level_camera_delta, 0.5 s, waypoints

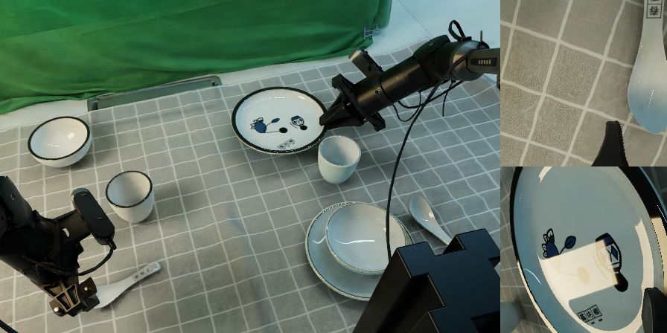R 150 604 608, -72 70 6, 69 72 -8, 9. L -239 584 266, 12 99 10, 59 1 -80, 61. Camera 661, 0 77 63, 100 0 0

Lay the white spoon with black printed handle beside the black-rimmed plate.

R500487500501499502491 L500500500500500500499
